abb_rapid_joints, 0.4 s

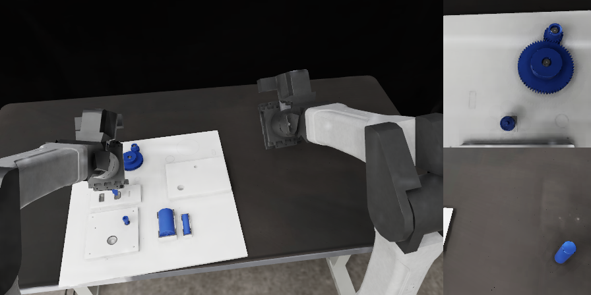R joints 6 101 68 -11 0 0, 448 -199 93, 71 9 -70, 11 -99 -1, 31. L joints -13 102 63 -16 -11 -11, 401 181 53, 60 5 -80, 3 -100 -4, 9. Camera -117 0 707, 68 -9 -73, -14 -99 -1
T_ROB_R: MoveAbsJ [6.3,101.3,67.9,-11.4,-0.2,0.2], vmax, fine, tool0;
T_ROB_R: g_MoveTo 30.8;
T_ROB_L: MoveAbsJ [-13.4,101.6,63.1,-16.3,-10.8,-10.6], vmax, fine, tool0;
T_ROB_L: g_MoveTo 9.3;

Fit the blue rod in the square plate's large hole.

T_ROB_R: MoveAbsJ [2.0,103.9,72.9,-13.3,-0.2,0.3], vmax, fine, tool0;
T_ROB_R: g_MoveTo 30.9;
T_ROB_L: MoveAbsJ [-13.4,102.0,63.0,-15.6,-10.8,-10.8], vmax, fine, tool0;
T_ROB_L: g_MoveTo 0.0;
